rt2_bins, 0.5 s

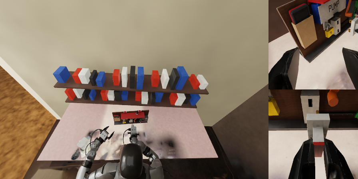R 347 17 54, 91 13 -40, 14 -99 -1, 12. L 285 205 141, 85 -49 -19, -52 -82 -25, 59. Camera -69 12 1021, 70 1 -72, 4 -100 3

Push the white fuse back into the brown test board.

0 142 130 125 127 129 127 255 114 145 136 106 130 128 63
